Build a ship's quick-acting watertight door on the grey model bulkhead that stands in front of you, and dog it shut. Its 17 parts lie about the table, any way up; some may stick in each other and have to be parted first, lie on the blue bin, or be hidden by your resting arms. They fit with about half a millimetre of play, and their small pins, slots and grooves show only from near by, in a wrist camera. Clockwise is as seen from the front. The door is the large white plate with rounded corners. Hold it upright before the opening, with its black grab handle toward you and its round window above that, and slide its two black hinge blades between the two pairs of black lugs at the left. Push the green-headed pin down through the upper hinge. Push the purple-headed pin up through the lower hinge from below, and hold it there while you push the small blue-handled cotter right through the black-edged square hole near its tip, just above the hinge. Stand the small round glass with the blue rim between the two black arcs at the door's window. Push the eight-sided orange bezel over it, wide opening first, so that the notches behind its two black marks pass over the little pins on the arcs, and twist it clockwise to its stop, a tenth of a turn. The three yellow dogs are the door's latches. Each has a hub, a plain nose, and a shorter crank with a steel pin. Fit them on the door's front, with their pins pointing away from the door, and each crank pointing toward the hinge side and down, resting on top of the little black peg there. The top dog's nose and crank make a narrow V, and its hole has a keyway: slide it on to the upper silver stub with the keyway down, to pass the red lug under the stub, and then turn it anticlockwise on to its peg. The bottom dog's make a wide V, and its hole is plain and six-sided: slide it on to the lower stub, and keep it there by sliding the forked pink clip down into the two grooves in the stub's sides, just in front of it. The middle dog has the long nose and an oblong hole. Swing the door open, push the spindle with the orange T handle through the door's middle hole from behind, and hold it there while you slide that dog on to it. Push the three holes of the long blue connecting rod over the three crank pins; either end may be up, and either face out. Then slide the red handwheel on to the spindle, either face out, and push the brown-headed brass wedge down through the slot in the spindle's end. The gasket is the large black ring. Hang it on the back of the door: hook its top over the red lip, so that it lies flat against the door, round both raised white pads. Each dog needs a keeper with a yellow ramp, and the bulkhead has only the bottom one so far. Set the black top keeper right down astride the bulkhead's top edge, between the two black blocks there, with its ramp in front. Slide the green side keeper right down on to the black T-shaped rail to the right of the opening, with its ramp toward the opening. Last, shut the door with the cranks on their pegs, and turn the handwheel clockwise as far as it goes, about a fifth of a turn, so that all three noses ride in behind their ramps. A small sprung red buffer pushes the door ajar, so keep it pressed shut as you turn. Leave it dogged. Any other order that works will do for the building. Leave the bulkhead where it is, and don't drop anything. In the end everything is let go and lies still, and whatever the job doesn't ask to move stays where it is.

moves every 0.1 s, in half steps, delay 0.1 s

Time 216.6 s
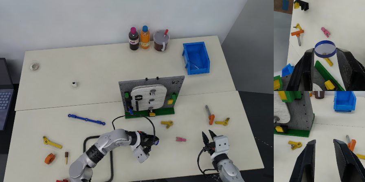C564 R566713311476533591597500525024e586706225 L518721301582557505448578465029e446701270

L535400471490500451490e501520490
L531398473488500451490e503522492
L526394474488500449490
L520396474488500451490
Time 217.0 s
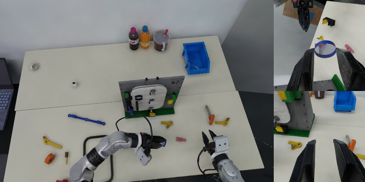C564 R566713311476533591597500525024e586706225 L525704296596529503474588460029e446705268

L518398474486500451490
L514398477484500452490
L510400481482498454490
L503404484482496454490
